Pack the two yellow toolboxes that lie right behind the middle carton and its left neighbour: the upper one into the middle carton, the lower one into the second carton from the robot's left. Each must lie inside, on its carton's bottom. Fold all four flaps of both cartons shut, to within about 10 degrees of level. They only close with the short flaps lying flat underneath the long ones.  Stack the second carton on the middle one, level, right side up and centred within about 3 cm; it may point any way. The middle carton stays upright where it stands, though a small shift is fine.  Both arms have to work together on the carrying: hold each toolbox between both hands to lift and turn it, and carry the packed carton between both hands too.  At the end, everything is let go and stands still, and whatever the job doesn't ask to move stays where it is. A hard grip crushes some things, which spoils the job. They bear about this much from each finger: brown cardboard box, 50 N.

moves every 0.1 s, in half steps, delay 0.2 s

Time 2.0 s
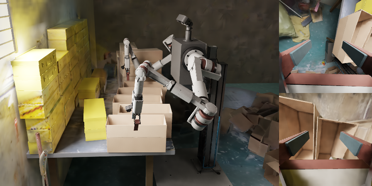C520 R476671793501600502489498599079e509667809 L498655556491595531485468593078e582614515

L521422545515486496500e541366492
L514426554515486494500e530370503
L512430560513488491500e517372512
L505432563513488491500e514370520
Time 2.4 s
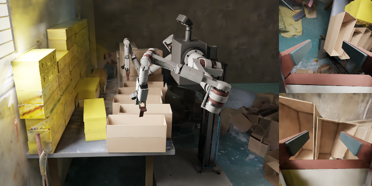C520 R476671793501600502489498599079e509667809 L503639566491590542475457587078e591587512

L501436564513486491500e507384527
L493442564511486493500e502392532
L491450563511486493500e498404536
L489456561509486493500e494414536
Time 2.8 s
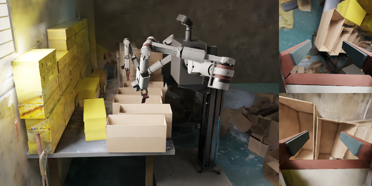C520 R476671793501600502489498599079e509667809 L503626581492586550464450579078e593563517

L488464557507488495500e492426537
L491470549507490495500e490438533
L489476543507490495500e491448531
L488482533504492496500e489460525
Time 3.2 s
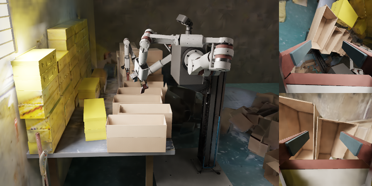C520 R476671793501600502489498599079e509667809 L501618593491583555455448572078e591547524

L491486523e492472519
L494490515500498498500e495482511
L497494508e497492506
L498496502
